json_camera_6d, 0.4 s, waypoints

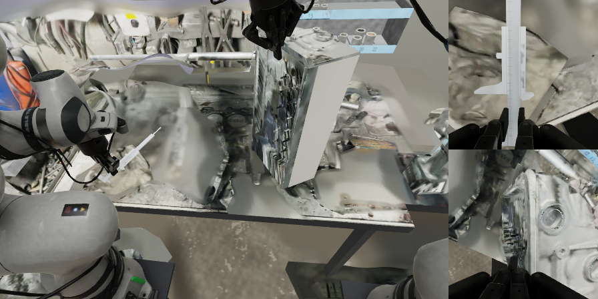R 116 -209 538, 28 55 78, 87 -50 4, 0. L -365 68 806, 7 66 75, 85 36 -39, 16. Camera 708, -6 -66 -75
{"right": {"position": [0.116, -0.209, 0.538], "rotation": [-0.408, -0.669, 0.621, 0.868, -0.496, 0.035], "gripper": 0.000}, "left": {"position": [-0.365, 0.068, 0.806], "rotation": [0.526, -0.661, 0.534, 0.848, 0.359, -0.391], "gripper": 0.016}}

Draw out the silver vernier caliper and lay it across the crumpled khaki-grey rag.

{"right": {"position": [0.113, -0.204, 0.538], "rotation": [-0.399, -0.674, 0.621, 0.864, -0.503, 0.010], "gripper": 0.000}, "left": {"position": [-0.410, 0.091, 0.834], "rotation": [0.464, -0.683, 0.565, 0.884, 0.314, -0.346], "gripper": 0.000}}
